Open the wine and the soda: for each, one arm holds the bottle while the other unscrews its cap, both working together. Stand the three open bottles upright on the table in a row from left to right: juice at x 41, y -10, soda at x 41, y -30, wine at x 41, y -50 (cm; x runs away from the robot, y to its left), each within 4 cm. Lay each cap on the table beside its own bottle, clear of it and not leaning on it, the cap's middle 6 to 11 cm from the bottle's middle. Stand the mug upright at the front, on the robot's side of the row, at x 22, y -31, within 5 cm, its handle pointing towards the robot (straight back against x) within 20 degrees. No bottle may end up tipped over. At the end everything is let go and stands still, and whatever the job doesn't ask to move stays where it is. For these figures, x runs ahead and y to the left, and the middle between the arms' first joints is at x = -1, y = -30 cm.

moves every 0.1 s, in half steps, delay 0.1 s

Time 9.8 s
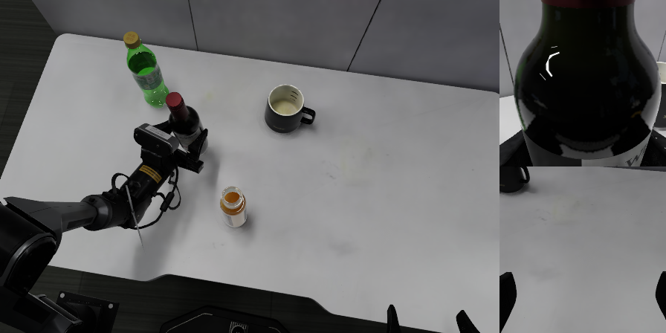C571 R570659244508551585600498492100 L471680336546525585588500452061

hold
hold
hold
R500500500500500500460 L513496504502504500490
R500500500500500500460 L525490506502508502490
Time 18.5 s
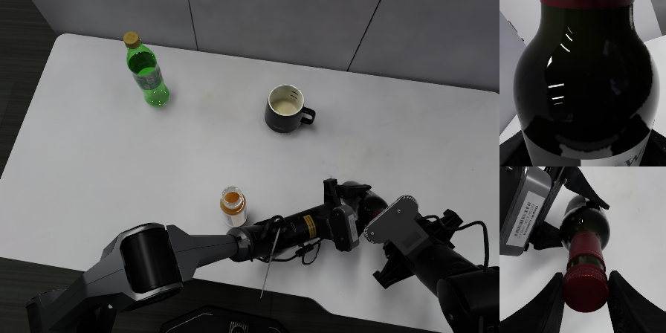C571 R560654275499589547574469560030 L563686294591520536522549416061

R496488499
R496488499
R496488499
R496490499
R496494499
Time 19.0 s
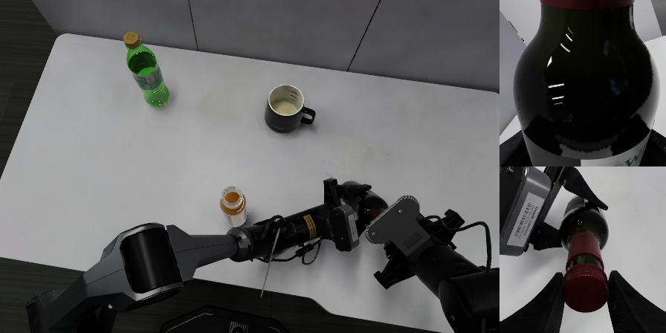C571 R560653275499588547574469560030 L563686294591520536522549416061

hold
hold
hold
hold
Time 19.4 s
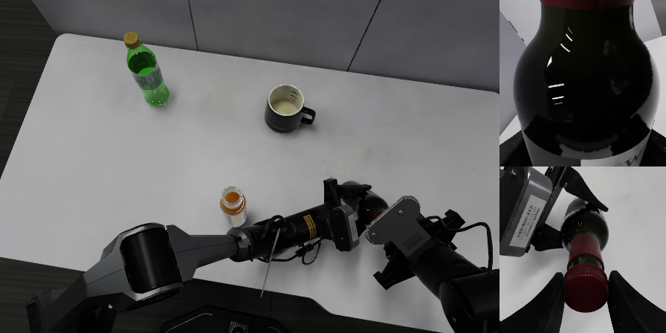C571 R560653275498588548574469560030 L563686294591520536522549416061

hold
R500500498501490494490 L498494513496494499490
R500498498500480490490 L498486523493490497490
R501496492502456475490 L495476552481474493490
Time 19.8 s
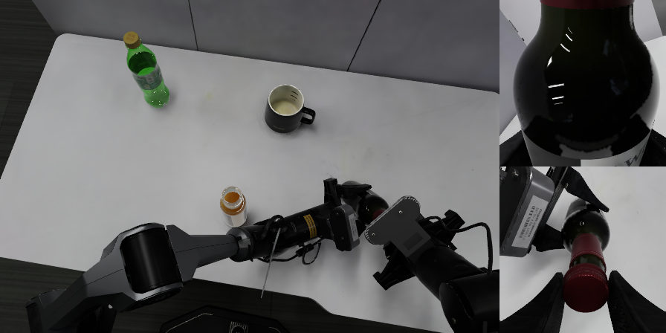C571 R559653275498588548573469561030 L563686295591520537523549416061

R502496487502436463490 L491466577468462490490
R501494484501414451490 L484476606451450484490
R501494482502400443490 L477490624438442481490
R502494479503392438490 L473504621437446479490
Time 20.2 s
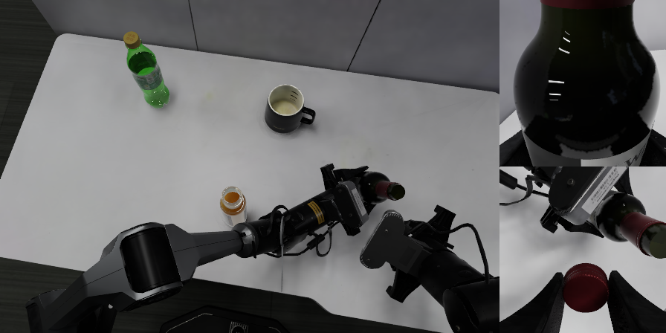C571 R559651273498588548532456584030 L563681309581524554548526416061

R502492477503390438490 L469520609440454480490
R502494479502400443490 L476540571459472489490
R501496482501408447490 L488552535477486496490
R501498486501432461490 L499546506492498499490
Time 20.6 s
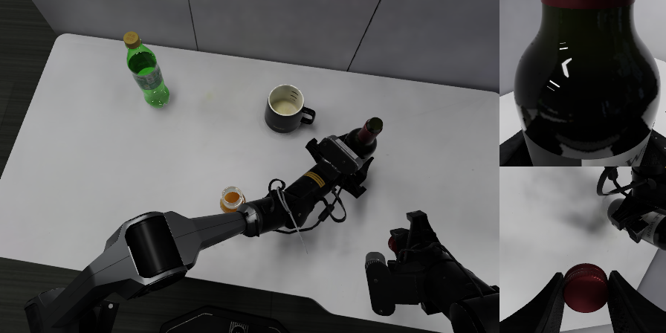C571 R559650269497588548474453584030 L558683324570531565568501426061

R502498489501450471490 L505536493
R503500495501474484490 L503518493500502500490
R502502498498486490490 L501504496
R502502500499494496490
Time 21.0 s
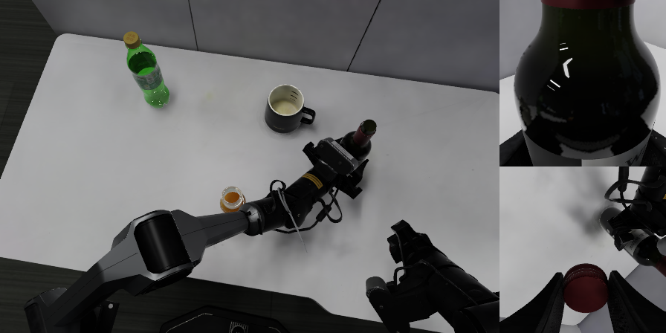C571 R559650268497588548446458573030 L558689325569532565568499427061

R502504500 L501502496
R504504499 L501502496
R502504500 L501502496
L501504496
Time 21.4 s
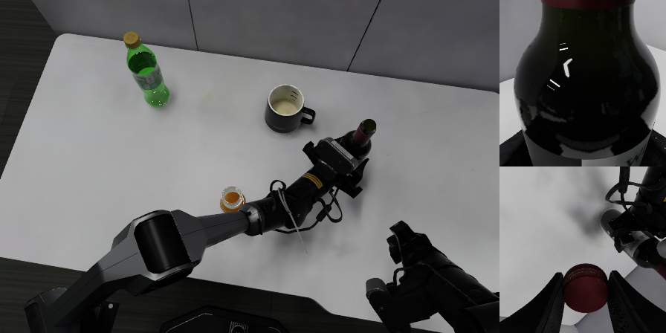C571 R559649268497588548445459572030 L558688325569532565568500427061

L501504496
L499504496
L500504498
hold
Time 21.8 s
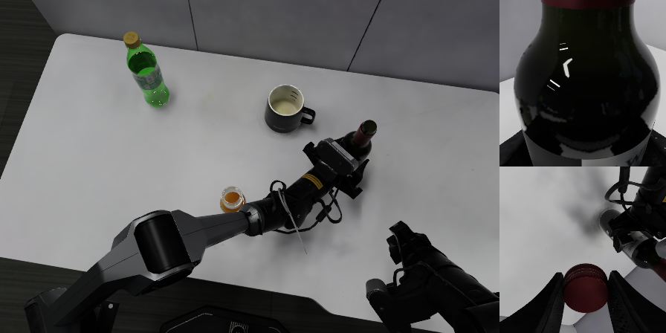C571 R559649268497588548444459572030 L558689324570532564568500427061

hold
hold
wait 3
L500504498498498500539
L500506498498498500539
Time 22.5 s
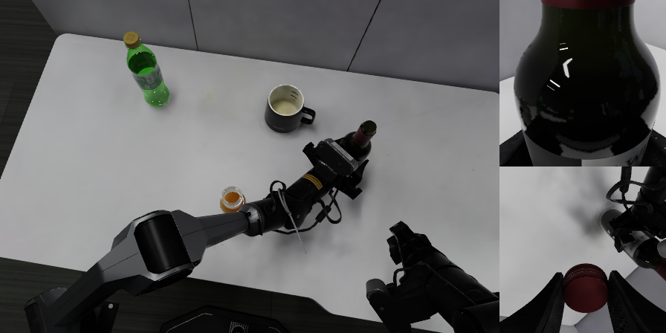C571 R559650268497588548444459572030 L558688324570532564568500427064

L499512496496500503532
L496562489490502512512
L491594481485504519500
L486596476483504521500
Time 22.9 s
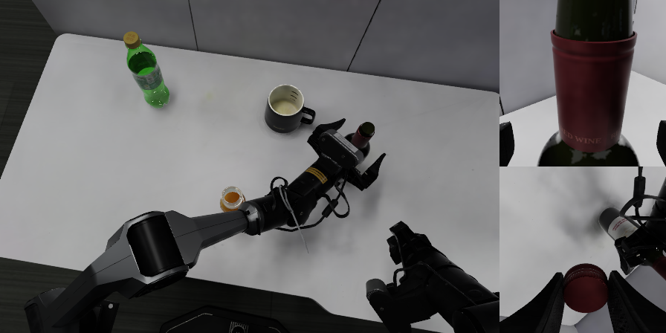C571 R559650268497588548444459572030 L559676326570521568570498428099

L476592466483504521500
L466584455483504521500
L454574445485504519500
L446570438485504519500
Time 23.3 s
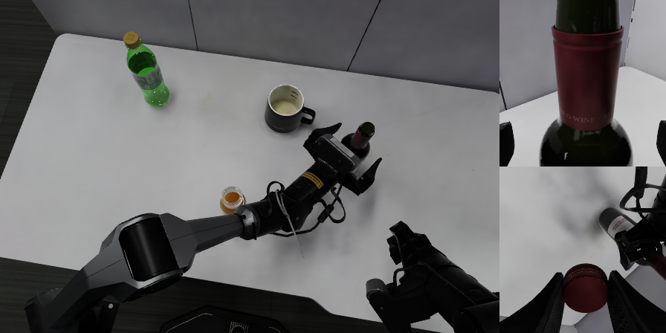C571 R559650268497588548444459572030 L556676323570523568570499428099

L435560432485506519500
L426554428485506519500
L416524426489510518500
L408498427493514518500
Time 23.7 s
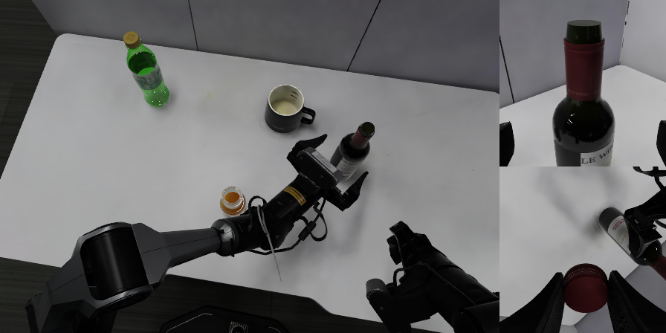C571 R559650268497588548444459572030 L546670314571523567569499427099

R495510509496500499490 L401476434499518516500
R491518518492500499490 L396464443503518518500
R476544537482498499490 L373494449504516524500
R465568553473496499490 L352530455505512530500
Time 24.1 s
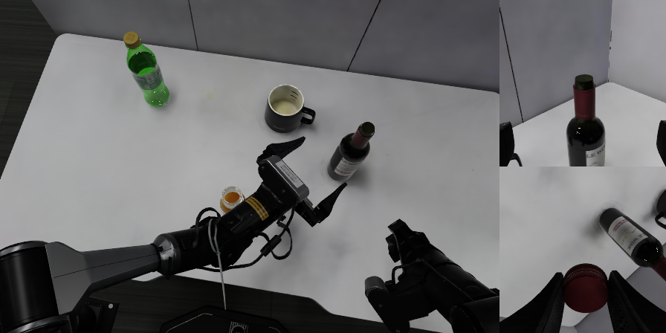C571 R559653270498590544444462574029 L528647303577514562562504422099

R450590574469494499490 L340580455502508534500
R440600588467492500490 L339610451498504535500
R436610595469492497490 L348638448490502534500
R434614595473490497490 L356656446483500531500
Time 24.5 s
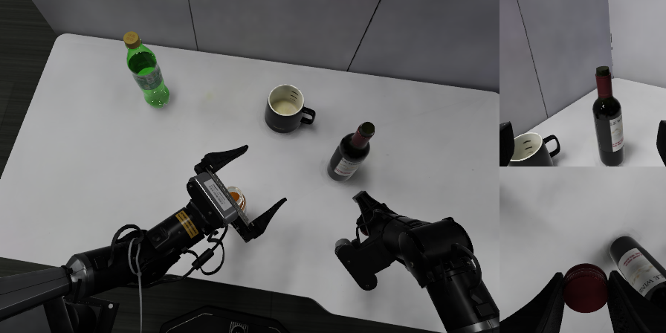C571 R552668281498596526441478577029 L505648296578514561559514421099

R435620589475492496490 L372682446467500530500
R436624585475492496490 L385698445456498528500
R450614586475498498490 L410692451450496525500
R463600590473504499490 L429678458447494524500
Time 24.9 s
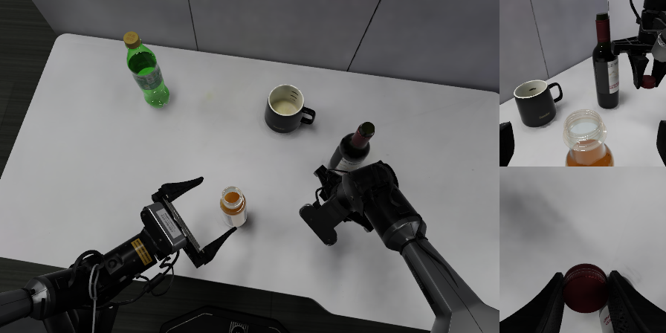C571 R541692298500600508436494577029 L485668287578525558558508419099

R479590565482504499490 L460640479459494523500
R491586532488504500490 L481608493471496521500
R499572506494502499490 L483584497480496522500
R499556504 L479574496481496522500
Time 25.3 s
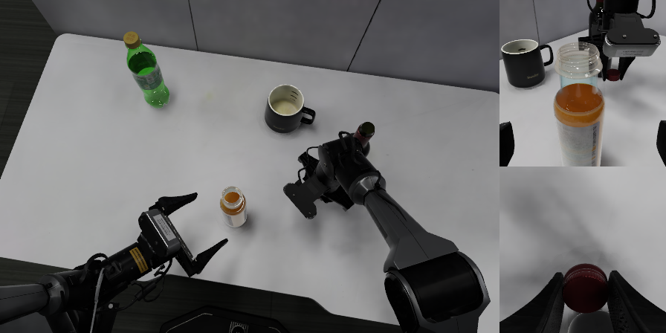C571 R538705306501600500438500579029 L483677286577531555558500418099

R500538500 L475570494483496521500
R502528498 L474570492484496523500
R501518496 L474570492484496523500
R501514496 L472572493482496524500
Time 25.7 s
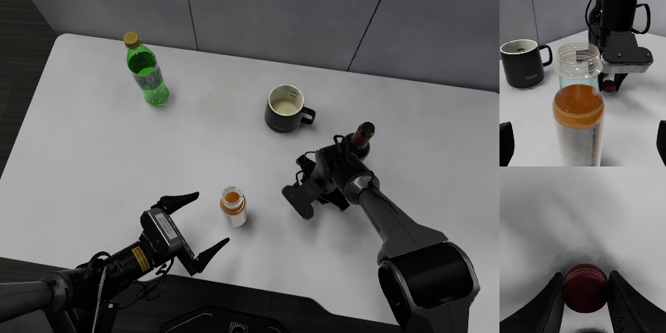C571 R538711307500600501438499579029 L484678286578531555558500418099

R501510496 L474562492485496521500
R501508496 L481544493488498514500
R501506496 L487524496493498507500
R503504493 L493510497
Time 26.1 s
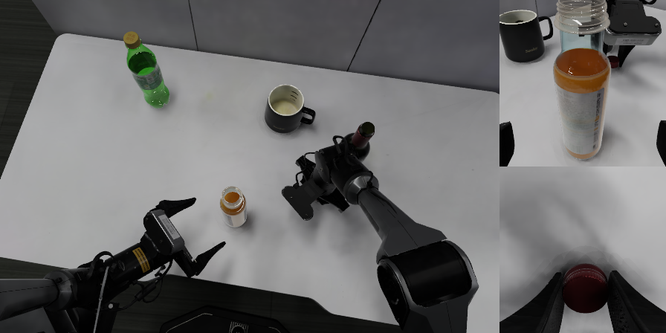C571 R538712307500600501438499579029 L481685285574541553559500419099

R503504495 L498504498
R501504496
R502504498
hold
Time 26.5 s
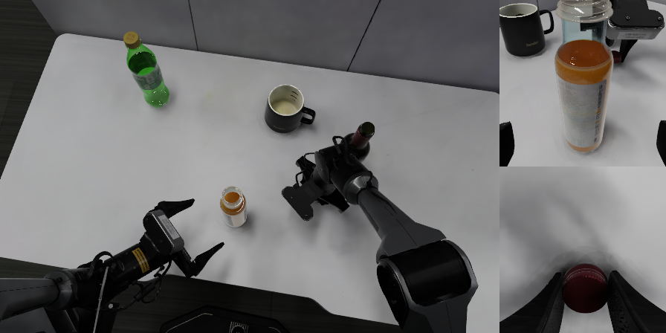C571 R538713306500600501438500579029 L480687285573543553559500419099

hold
hold
hold
R500500500500500500540 L509500506
R500498500500500500540 L516504511
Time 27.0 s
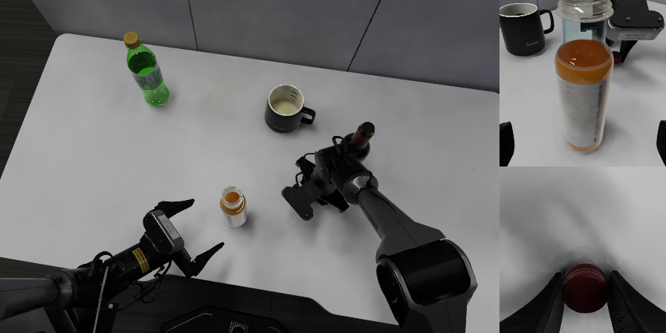C571 R538713306500600500438500579036 L480687285573543553559499419099

R500498500500500500540 L537508526
R500500500500500500540 L556508541
R500492500500500500528 L565508547505500495500
R500482500500500500514 L568508549505500495500
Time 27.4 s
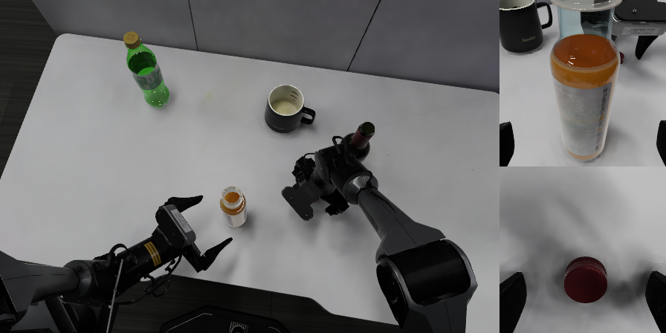C571 R538713306500600500438500579091 L486690289572545553559499419099

R500458500 L556506541
R498432502 L545502535
R477406506507512505500 L531498523
R452392506512524510500 L521496517
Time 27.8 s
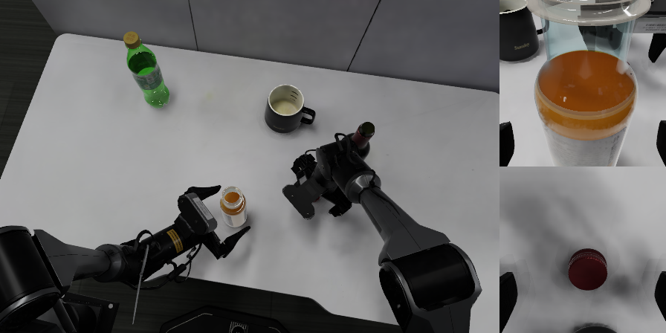C571 R538707306501600500439500579099 L494693294573544553559499420099

R421406526518556521500 L514494510
R395422547522578533500 L509492506
R414428588523596539500 L509490505
R442426620522604543500 L509490505
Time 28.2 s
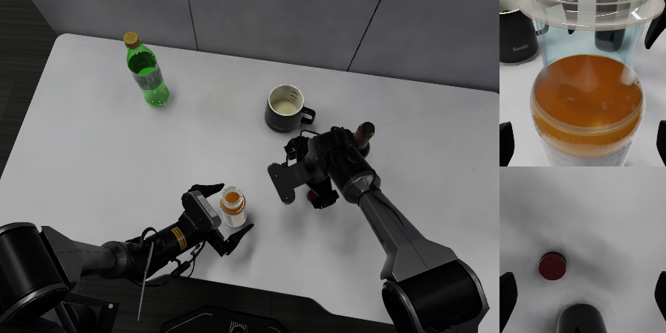C571 R528694312493599510466488593099 L495694295573544553559499420099

R472428641519606547500 L507490505
R496432647515606548500 L505492505
R502446638505606552500 L503496504
R502456624495606554500 L502496502
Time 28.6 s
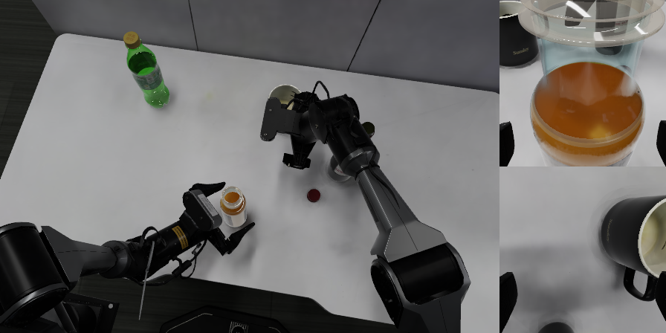C571 R523683335482594530528476593099 L496693296573543554559499420099

R494482592487594551500
R488500569482582546500
R485516539485550531500
R485520519491526518500
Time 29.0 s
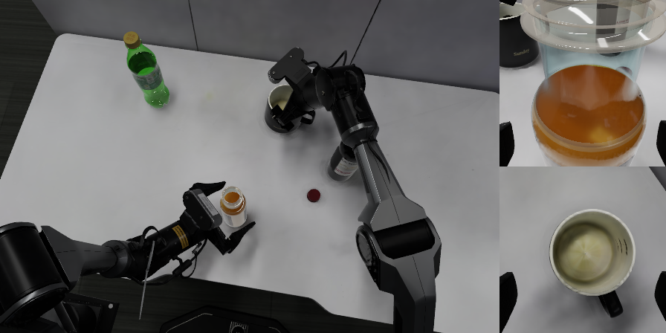C571 R523682351476590536575494565099 L496693296573542554560499420099

R489510508497508509500
R493496505
R493486505
R495484507
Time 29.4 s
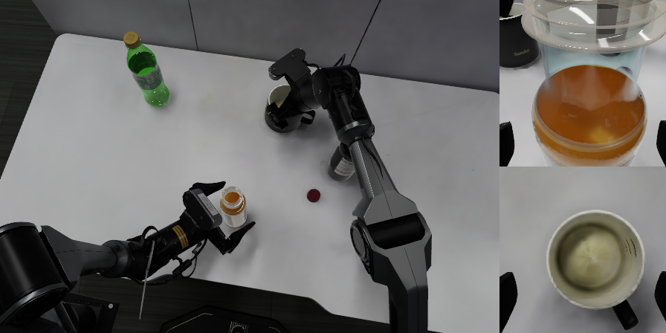C571 R522686352475591534580499560099 L496693296573542554560499420099

R495484507
R495484507
R497488505
R498492502
